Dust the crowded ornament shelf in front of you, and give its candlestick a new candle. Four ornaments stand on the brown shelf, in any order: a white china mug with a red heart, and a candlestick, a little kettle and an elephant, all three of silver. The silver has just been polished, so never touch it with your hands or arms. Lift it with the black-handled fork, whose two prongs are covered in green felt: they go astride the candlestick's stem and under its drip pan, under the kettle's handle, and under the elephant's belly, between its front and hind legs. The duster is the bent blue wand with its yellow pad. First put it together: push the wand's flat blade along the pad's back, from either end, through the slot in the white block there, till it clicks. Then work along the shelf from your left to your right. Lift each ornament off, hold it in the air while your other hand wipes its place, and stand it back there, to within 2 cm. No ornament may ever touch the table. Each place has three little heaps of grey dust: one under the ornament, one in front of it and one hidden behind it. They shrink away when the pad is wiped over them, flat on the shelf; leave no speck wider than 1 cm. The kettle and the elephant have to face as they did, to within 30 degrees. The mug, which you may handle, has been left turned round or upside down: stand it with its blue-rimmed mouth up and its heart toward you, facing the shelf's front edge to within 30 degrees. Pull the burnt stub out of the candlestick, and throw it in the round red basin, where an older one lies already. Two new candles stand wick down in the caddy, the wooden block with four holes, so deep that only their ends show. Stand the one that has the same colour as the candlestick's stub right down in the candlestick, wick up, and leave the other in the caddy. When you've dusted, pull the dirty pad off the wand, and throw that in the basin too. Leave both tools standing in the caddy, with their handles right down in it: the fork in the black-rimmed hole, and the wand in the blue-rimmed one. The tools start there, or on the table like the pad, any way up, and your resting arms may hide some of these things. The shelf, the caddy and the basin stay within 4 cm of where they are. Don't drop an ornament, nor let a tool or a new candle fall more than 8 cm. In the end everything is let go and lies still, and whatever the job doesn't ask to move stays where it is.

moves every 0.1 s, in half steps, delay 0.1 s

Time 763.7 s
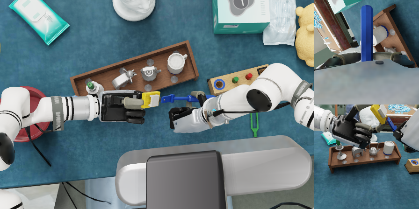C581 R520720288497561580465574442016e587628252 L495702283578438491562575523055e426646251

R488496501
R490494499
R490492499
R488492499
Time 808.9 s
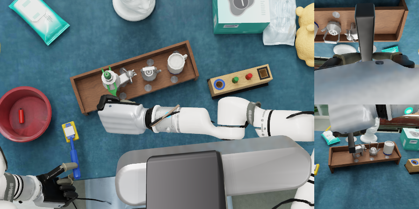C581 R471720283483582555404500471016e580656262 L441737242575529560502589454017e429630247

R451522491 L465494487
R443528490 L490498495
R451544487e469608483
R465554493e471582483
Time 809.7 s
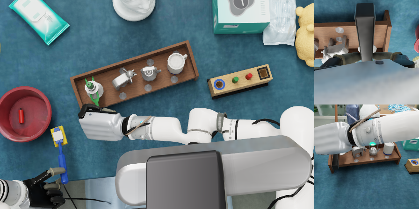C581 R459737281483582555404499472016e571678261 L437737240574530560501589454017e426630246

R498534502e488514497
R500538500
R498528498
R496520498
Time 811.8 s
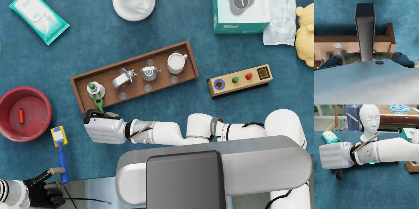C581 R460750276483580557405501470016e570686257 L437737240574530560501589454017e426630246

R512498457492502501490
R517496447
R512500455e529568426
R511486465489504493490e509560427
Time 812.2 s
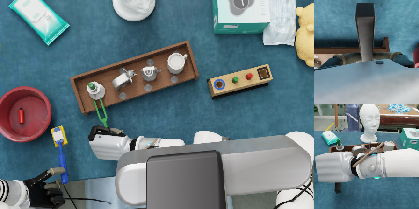C581 R463750266483581556405501470016e578699245 L437737240574530560501589454017e426630246

R518478458479506486490
R533470469480502482490
R546472482476500480490
R560488506489492491490
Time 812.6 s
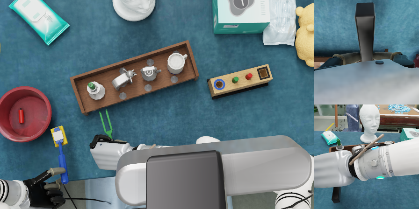C581 R468746259493591542404506472016e580704238 L437737240574530560501589454017e426630246

R567506518502486502490e574414543
R572520523500490504490e572426523
R563524534503488506490
R553526535501490510490
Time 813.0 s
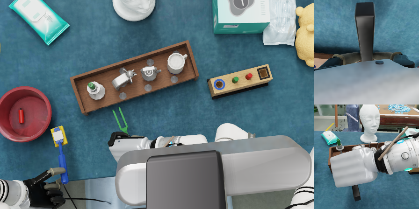C581 R480747263488588545408507461016e590693243 L437737240574530560501589454017e426630246

R541522532499492512490
R522512518499494508490
R518510518499496506490
R518510520503494506490
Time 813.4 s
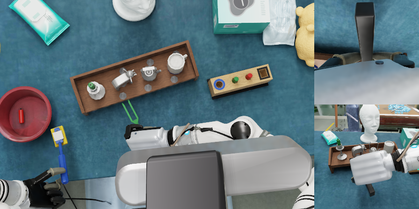C581 R487751269478586546411503454016e591699235 L437737240574530560501589454017e426630246

R520512520503494506490
R515508513503494506490
R511504511
R509504511500498504490
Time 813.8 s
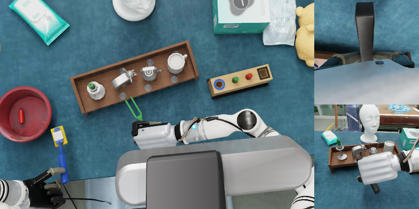C581 R491754272474584548413501450016e590701234 L437737240574530560501589454017e426630246

R507502511502496504490
R507504511502498504490
R507502511504498504490
R507502509
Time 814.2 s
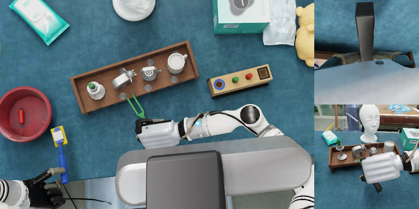C581 R493755275471582549414500448016e589701234 L437737240574530560501589454017e426630246

R504500504
hold
hold
hold
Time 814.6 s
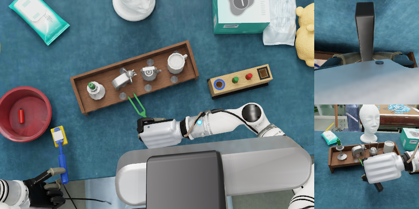C581 R493755275470582549414500448017e587701235 L437737240574530560501589454017e426630246

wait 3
R491500513
R484500525502498500490
R481500526
R484500523
R484500523
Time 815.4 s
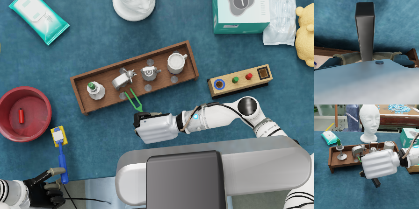C581 R490755280470581550415500448017e584701239 L437737240574530560501589454017e426630246

R484500525
R484500525
R484500525
R484498523
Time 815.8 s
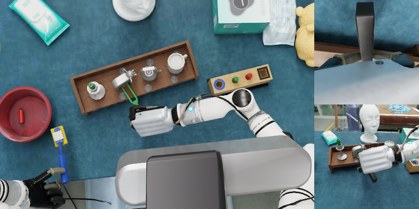C581 R487755284470581550415500448017e580700243 L437737240574530560501589454017e426630246

R486500519
R488500517
R495500510e494488516
R495498508e497488514
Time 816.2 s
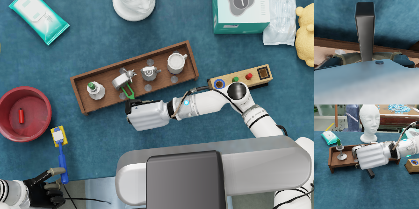C581 R484755288469581550415500447017e575699246 L437737240574530560501589454017e426630246

R497502510
R495502514
R495500512
R493500509
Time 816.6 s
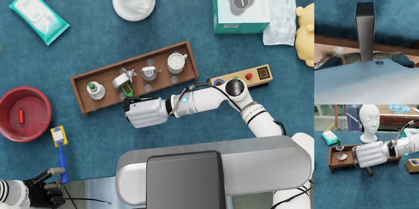C581 R483755290470581550415500448017e574697248 L437737240574530560501589454017e426630246

R495500506
hold
hold
hold
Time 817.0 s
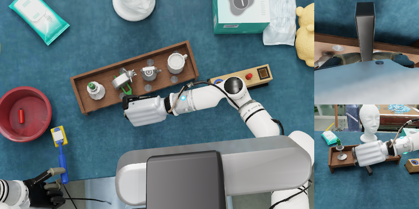C581 R483755291470581550415500448017e573697249 L437737240574530560501589454017e428630246

R500494500 L527502513
R500490500 L554502523
R502488502 L570502529
R504482502 L568504527
R504476502 L568504527
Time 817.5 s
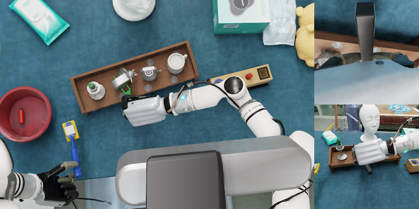C581 R482753291469582549415500447017e574696249 L447737245574530560502589454017e435629247

R504472502 L568504527
R506468503 L568504527
R508462503 L568504527
R510458503 L568504525
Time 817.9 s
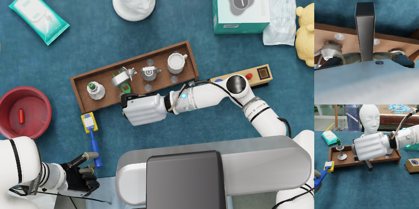C581 R482746291469582549415500447017e577694250 L461738251574530560502589454017e446628248

R520460504 L568504527
R526462506 L568504529
R529464507 L568504529502504500490
R531464507 L568506527
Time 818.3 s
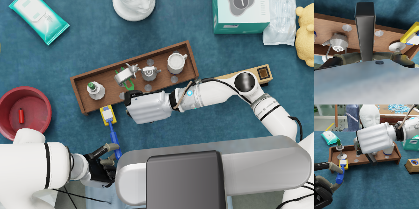C581 R487738291470582549415500447017e583690250 L476738257574530560502589454017e458628246

R534464505 L568506529
R533466507 L566504528
R535464507 L546514526
R537464508 L528524521
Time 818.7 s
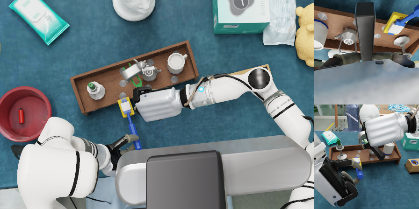C581 R493731292470582549415500447017e588686250 L488740263575529560502589454017e466629245

R532468505 L514526517
R518482502 L507516511
R516486502 L502506504
R518484504
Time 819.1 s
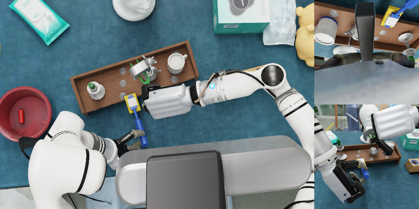C581 R498727293470581549415500447017e591683249 L490743265575529559501589454017e468632245

R518482506
R514486503
R512488501
R512490501
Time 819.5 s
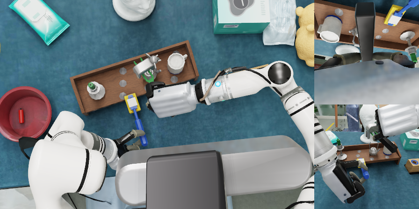C581 R500724293470581549415500447017e593682249 L490743265575530559501589454017e468632245

R512490503
R512490503
R510492503
R506496503
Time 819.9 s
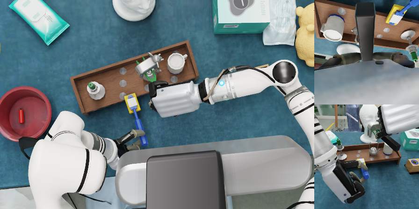C581 R502722294470581549415500447017e594681249 L490743265575530559501589454017e468633245

hold
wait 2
L500502500498502500490
L500504502
L498504500
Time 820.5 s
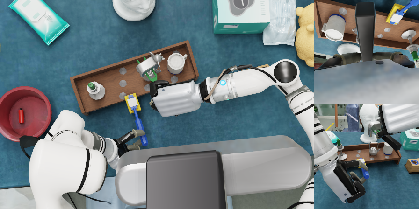C581 R502722294470581550415500447017e594680249 L490744265575530559501589454017e468633246

L498506500
L498506500
L500506500
L500506500
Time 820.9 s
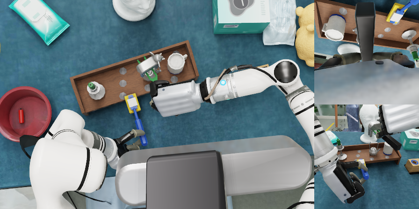C581 R502722294470581550415500447017e594680249 L490745265575530559501589454017e468634246

L500506500
L500500500
L500500500
hold
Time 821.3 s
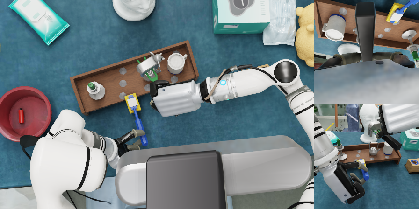C581 R502722294470581550415500447017e594680249 L490745265575530559501589454017e468635247

hold
L492502519
L486504539
L481504550
L481502548
L481500550
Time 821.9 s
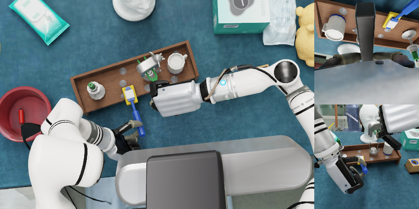C581 R502722294470581550415500447017e594680249 L487746274575530559501589454017e465638248

L481500550
L483500551
L483500549
L479500530
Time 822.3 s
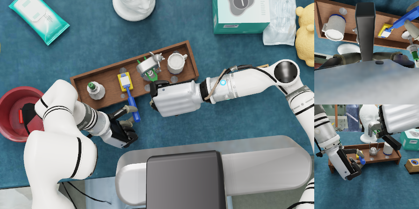C581 R502722294470581550415500447017e594680249 L484745285575530559501589454017e462642250

L473502509
L471502491
L473500487
L489500469
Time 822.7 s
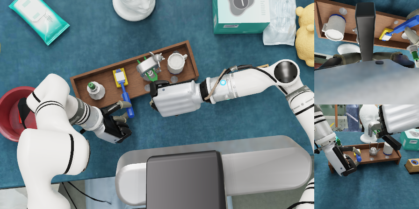C581 R502722294470581550415500447017e594680249 L479746284576530558501589454017e460643251

L504500456
L517500449
L517500449
L517500447
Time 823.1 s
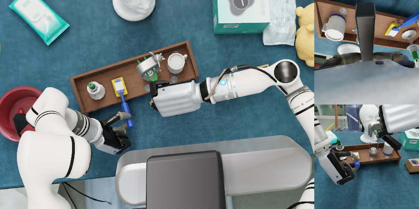C581 R502722294470581550415500447017e594680249 L481746275576530558500589454017e462639250

L517500449
L517498451
L514498455
L511498469
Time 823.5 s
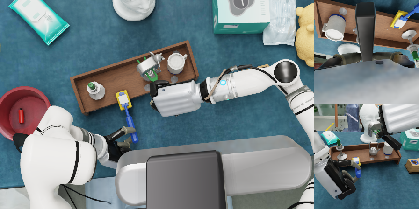C581 R502722294470581550415500447017e594680249 L484746265576530558501589454017e464635248

L511476471
L513452465
L510464477
L501488494
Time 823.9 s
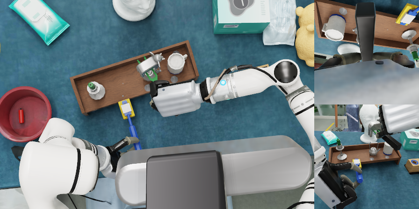C581 R502722294470581550415500447017e594680249 L486740259575530558501588453017e465630245

hold
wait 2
R486514497 L473494487500500498490
R470530495 L446490473
R463538490 L435492470496498500490
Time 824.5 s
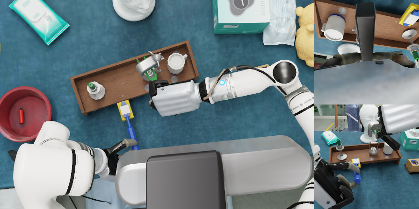C581 R501723294470581550415500448017e593681249 L483739257576529558501589454017e463628245

R465538493 L437490470
R464538495 L437488470496500500490
R465538493 L437490468
R459544492 L465494483
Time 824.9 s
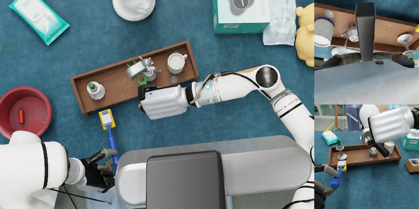C581 R494730293470581550415500448017e588686250 L470737251577530557501588452017e455627247

R453552491 L488498495
R453558489
R461558490
R477540492
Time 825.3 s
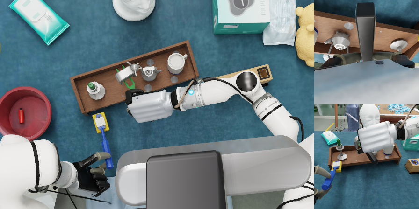C581 R485740292470581550415500448017e582691250 L467736250576530557501588452017e452627247

R488534495
R494536497
R494538495
R495530493
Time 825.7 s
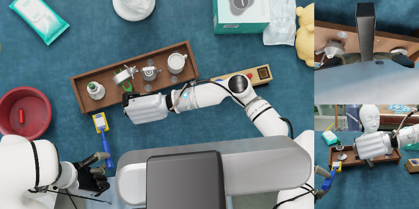C581 R483748292470581550415501448017e577694250 L467736250576530557501588452017e452627247

R496516496
R498512496
R496514498
R496516496
